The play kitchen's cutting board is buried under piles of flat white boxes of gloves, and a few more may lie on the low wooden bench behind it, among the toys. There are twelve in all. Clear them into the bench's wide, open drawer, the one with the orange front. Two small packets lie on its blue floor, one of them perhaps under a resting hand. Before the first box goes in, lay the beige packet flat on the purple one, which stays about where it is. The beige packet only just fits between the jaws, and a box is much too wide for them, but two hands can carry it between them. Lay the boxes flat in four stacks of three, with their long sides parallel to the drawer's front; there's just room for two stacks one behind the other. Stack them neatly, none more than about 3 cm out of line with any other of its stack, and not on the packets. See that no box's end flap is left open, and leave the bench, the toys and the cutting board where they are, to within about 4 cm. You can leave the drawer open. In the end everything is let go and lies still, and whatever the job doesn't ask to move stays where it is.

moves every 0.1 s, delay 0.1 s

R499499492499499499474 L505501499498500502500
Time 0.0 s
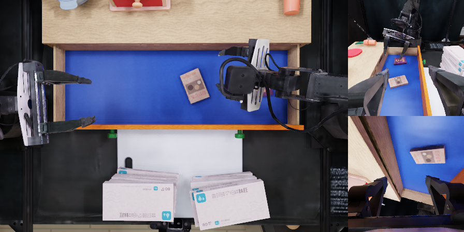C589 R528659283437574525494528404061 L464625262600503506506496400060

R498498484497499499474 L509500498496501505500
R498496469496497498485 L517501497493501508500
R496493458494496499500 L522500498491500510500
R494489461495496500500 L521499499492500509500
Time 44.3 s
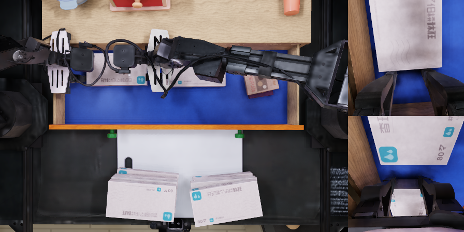C589 R483685288465593502499502400035 L438686287533594498497499400035

R515489498499499499500 L490489494500502500500
R510478496500497499500 L497479494501502500500
R512469483500498499500 L502472481
R515462471500500499500 L506467469
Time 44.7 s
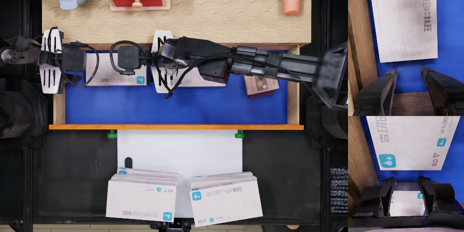C589 R486684287466594501500501400035 L436682286534594499496500400035

R515465461 L506472461
R514470457 L506478460
R514475461501500500500 L505483464
R514476462501501500500 L505485464500501501500
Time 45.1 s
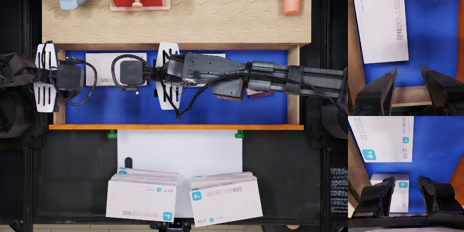C589 R490674275467594501500501400035 L438671274534594499497501400035

R515477462500502500500 L505485464
R514479462 L506486465500500501500
R515481462 L506487465
R516483461 L506488464500502501500
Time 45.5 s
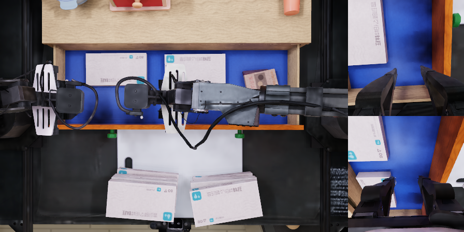C589 R494668263466594502497501400035 L440666262534594500499500400035

R516484460501500500500 L506489463500503500500
R516485460501501500500 L506490463
R517486459 L505492463
R517487460 L505493463501503501500
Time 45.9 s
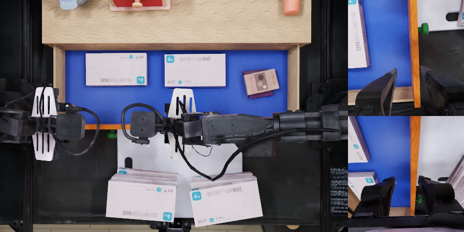C589 R497664249466594502496501400035 L443662249535594499498499400035

R517488460 L506494463502503502500
R517489461501500499500 L506494463502503501500
R517488462 L506494464
R517490461501501499500 L506494463
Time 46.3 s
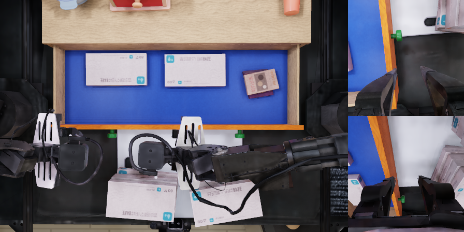C589 R501661236466594502495500400035 L445659237535594498496499400035

R515489461 L507495463
R514488461 L506497463501502501500
R513488460 L506497463
R512490460500501501500 L506499463
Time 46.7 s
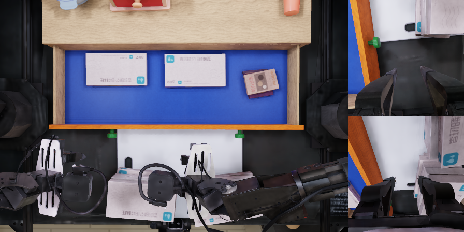C589 R506660222468595503494501400035 L447657224535594498495499400035

R511491462 L505499465
R508494475 L503500476501502500500
R507498479 L503500480
R506500481 L503500482
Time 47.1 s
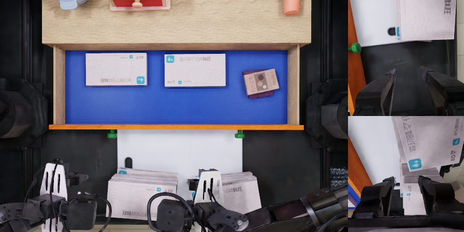C589 R510657209466594502493500400035 L449657212534594497494500400035

R506501480 L503500481
R506501482 L502500483
R505500486 L502500486
R503500492 L501499491
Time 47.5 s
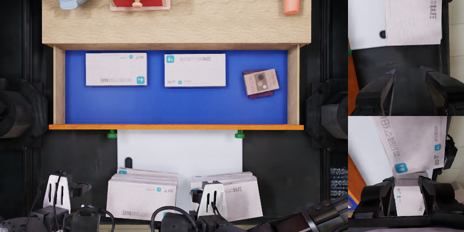C589 R512658202466594502493500400035 L451657206534594497493500400035

R499501496 L503500495
R496502499 L505501498
R493503500 L507501499
R492503501 L508501500
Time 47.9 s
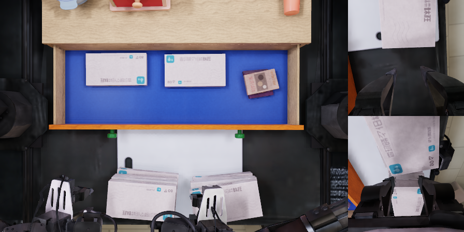C589 R512658200466594502493500400035 L451658204534594498493500400035

R492502502 L509501501
R494501503 L507501501
R496500504 L504500501
R498500504 L502499501
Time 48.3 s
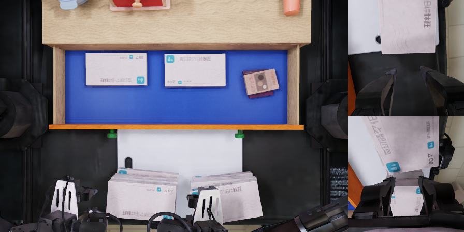C589 R510659200466594502493500400035 L454659203534594498493500400035

R498499503 L501498501
R498500503 L501498501
R498500503
R499500503
R499499503
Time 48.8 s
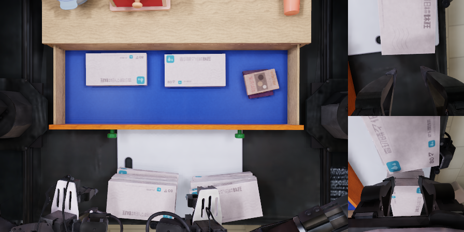C589 R509659200466594502493500400035 L454659203534594498493500400035

hold
hold
hold
hold
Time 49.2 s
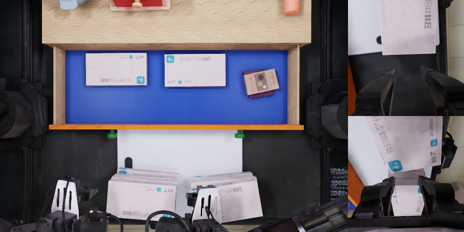C589 R509659201467594503493501400035 L454659203534594498493500400035

hold
R495506499500501501500 L501509501501501501500
R490513498 L502519502502501501500
R489517498 L502524502
R489517499 L502525502
R491511500 L504517501500499501500
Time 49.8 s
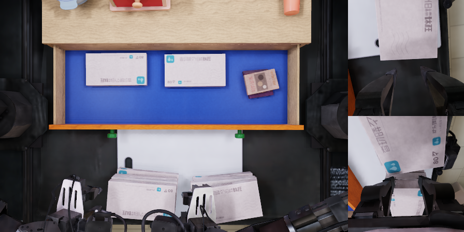C589 R506663200466594503493501400035 L456662203535594498491501400035

R493506500 L506510499
R490502505500502501500 L509505501500499500500
R487502509500502502500 L512503502499499499500
R487498511500502503500 L512501503499499498500
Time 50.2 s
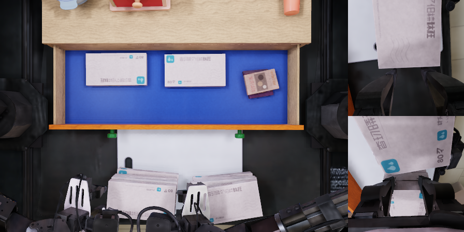C589 R504666200466594504493501400035 L458665203535594498492501400035

R487497513500503503500 L512499504500498497500
R488495512500503503500 L511497504500498498500
R488492512500503503500 L511495505500498498500
R488487512500503503500 L510490505500498497500
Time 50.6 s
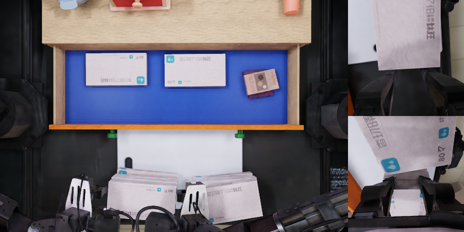C589 R503666201466594504492501400035 L459665203535594498491501400035

R488482512500503504500 L510487506499497497500
R488474513499503504500 L510477507499496497500
R489467514499504504500 L510469507498496497500
R488466528499504504500 L506472520499496497500
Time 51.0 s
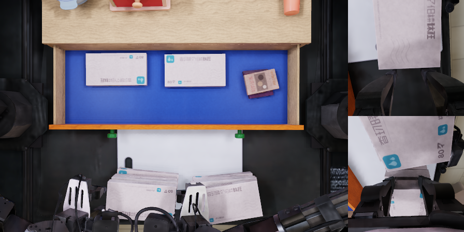C589 R503664201467594505492503400035 L458661203534594499492502400035

R487468542499504503500 L502478533499495498500
R487473543498505503500 L501486534500495499500
R485481547498505504500 L500496539500495499500
R483486550498504505500 L500501541500496498500
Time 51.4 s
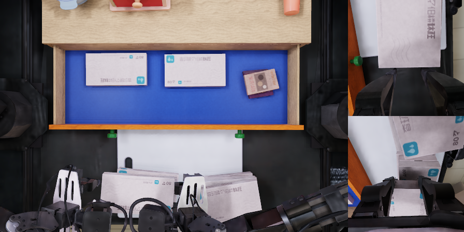C589 R502658209468595505492503400035 L457654211535594499494501400035

R484489551498503506500 L500503541499496497500
R484490551498503506500 L500503541499496497500
R484489553498503506500 L500503542499495497500
R484489549498503506500 L500503540499495498500
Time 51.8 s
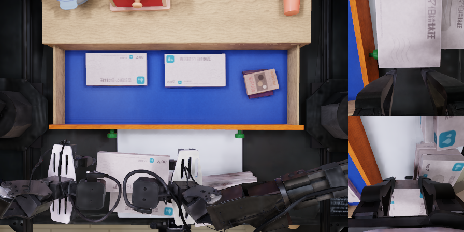C589 R499658220467594504493502400035 L454655222535594499496501400035

R485489550498503505500 L500504541499495498500
R484489550499502506500 L500503541499495497500
R485489546499502506500 L501503538499495497500
R482488545498502507500 L500503538498495497500
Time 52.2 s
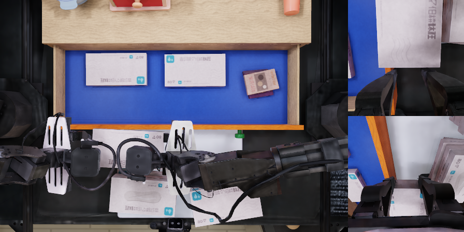C589 R496659236468595503494502400035 L451656237534594500499500400035

R480488545498502507500 L500503538498496497500
R480488541498502507500 L501503535498495497500
R480490540498501507500 L500504534498496497500
R479494539498500506500 L499506535497497497500
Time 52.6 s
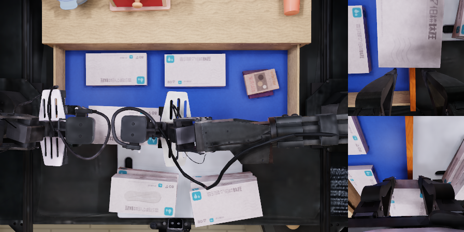C589 R494659249467594503495501400035 L449657249534594500501500400035

R480495535499500506500 L500505532497496497500
R481502532499500506500 L501512530498496497500
R482508528499500506500 L501520526498498498500
R482510526499500506500 L501523525498498498500
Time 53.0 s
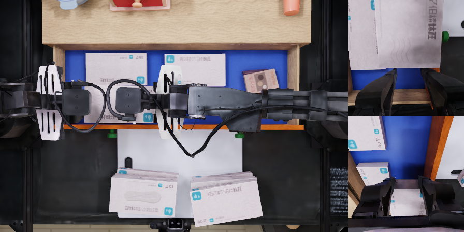C589 R491661263466594502498501400035 L446660262534594500502499400035

R485503515499500505500 L503516515498497498500
R488505508499500504500 L504515509498498498500
R489508503499499504500 L505516504
R490509503499500504500 L504516505
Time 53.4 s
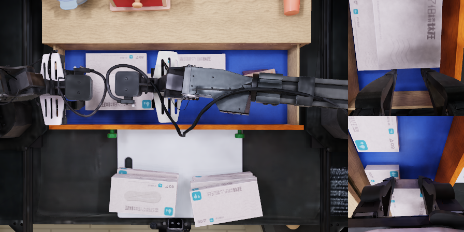C589 R489666271466594502499502400035 L444666269534594500501500400035

R492509501498500504500 L505514504498499498500
R493508499498500504500 L506511503
R494506498498500503500 L506509501499499497500
R494505497499500503500 L506508501499499497500
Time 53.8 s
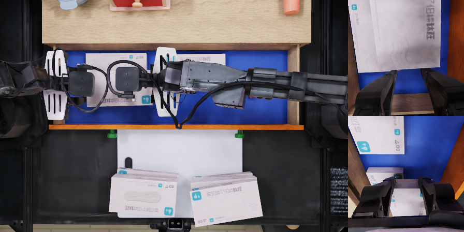C589 R488670273466594502500502400035 L444670271533594500500500400035

R494503495499500503500 L506505500499499498500
R495503495499500503500 L506506499
R496504494499500503500 L506508498499500498500
R496505494 L505509498
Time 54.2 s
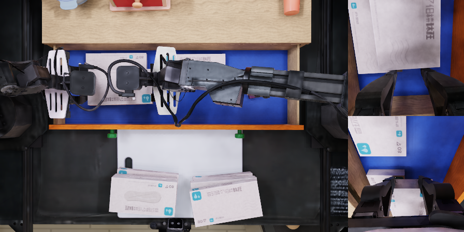C589 R488673274466594502500502400035 L444673272533594500499500400035

R495503493 L505506498
R495501493 L505503497
R495499494 L505502497
R495499493 L505502497
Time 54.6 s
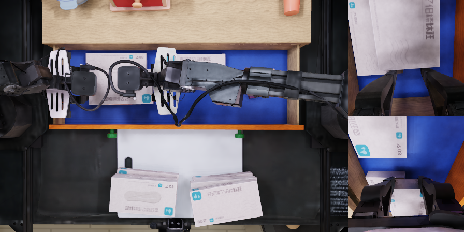C589 R488674274466594502500502400035 L444674272533594500498500400035

R496498493 L505502497
R496498493 L506501496
R496498493 L506501496498499498500
R495498493 L506501497498499498500
R495498493 L506501497498499498500
R496498493 L506501497499499498500
R495497494 L506500497
R495498494 L505500497499498498500
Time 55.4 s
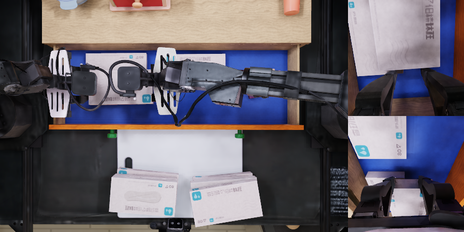C589 R488674274466594502500502400035 L444674272533594500498500400035

R495497494 L505500496499499498500
R495497494 L505501496498499498500
R495497494 L505501496
R490495502499501503500 L503501505497496498500
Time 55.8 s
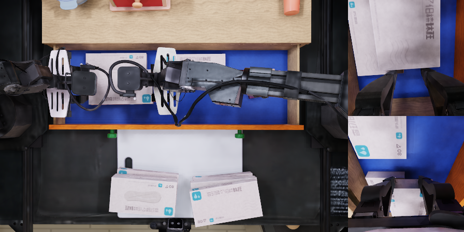C589 R488674274466594502500502400035 L444674273533594500498500400035

R485494511498502503500 L501500514496493498500
R480494522498502504500 L498500526496494498500
R478495528499501504500 L497501533497497497500
R482495521499501504500 L501499526498498497500
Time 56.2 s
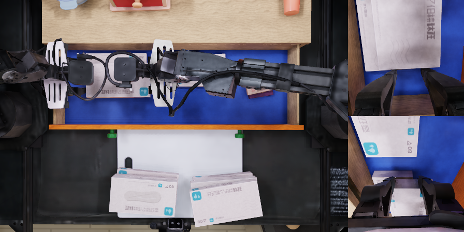C589 R486676280466594502499501400035 L441675279533594499500499400035

R484499511499501504500 L502507514498499497500
R485504503499500505500 L503515505499502498500
R489505498499500504500 L504514501
R491502495499500504500 L504511498499500498500
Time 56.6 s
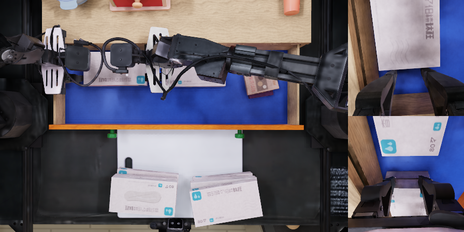C589 R484679287467594502499502400035 L439678286533594499497499400035

R498501496499501502500 L499509496498499500500
R505506500499501499500 L493509495497498501500
R510503500 L489506494497499501500
R515499500499502500500 L484503493498500501500
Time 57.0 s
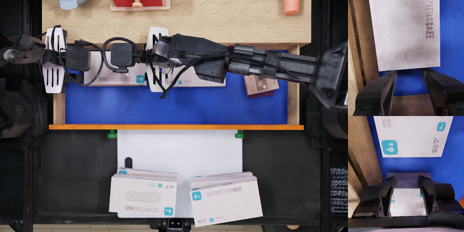C589 R484680288466594502499502400035 L439679286534594499496500400035

R515487495499500500500 L491491493499502501500
R510470493500498502500 L501481492500503501500
R515466484500497502500 L512478483500501500500
R522469475 L519480473
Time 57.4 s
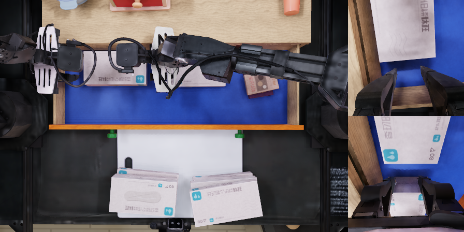C589 R488678287468595502500502400035 L437674286534594500495502400035

R524474471499498501500 L521484469499500500500
R526478466 L522488467499499501500
R529482465499498501500 L523491466499497501500
R530484465 L525493464499497501500
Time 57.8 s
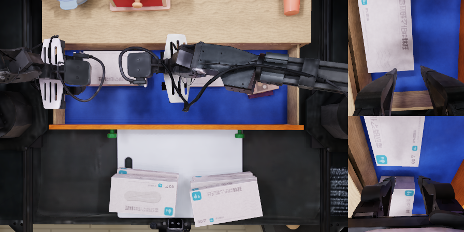C589 R495672281468595501502502400035 L443668278534594501498502400035

R521489474 L517497474
R521489474500499501500 L517498475499499501500
R525489472 L519497472498497501500
R529487466499498501500 L524496464498497500500
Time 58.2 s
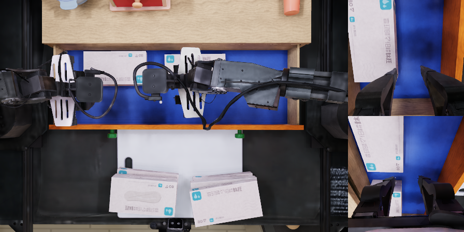C589 R503668272467595501503502400035 L450665269534594502502502400035

R522491473 L517498473
R523493474 L517499474
R527495471499499500500 L520498472500498501500
R530493466 L523498463
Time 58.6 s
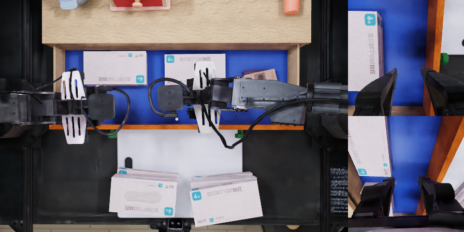C589 R511665263467594500504502400035 L458663258535594503506501400035

R523495473 L516500472
R524497474500498500500 L516500473
R528498472 L519499471499498501500
R532496466499498500500 L523498463
